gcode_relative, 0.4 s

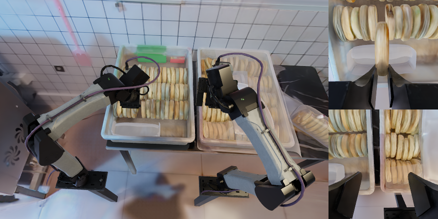R 269 -218 285, 71 -2 -71, -4 -100 0, 81. L 278 93 206, 52 -3 -85, -2 -100 2, 16. Camera -159 -44 922, 51 1 -86, 4 -100 2

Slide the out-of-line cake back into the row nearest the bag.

T1 G91 G1 X-3.0 Y-18.1 Z6.5 A0.1 B0.2 C0.2 S87.0
T2 G91 G1 X0.1 Y-5.3 Z-0.9 A0.3 B0.2 C0.0 S13.7
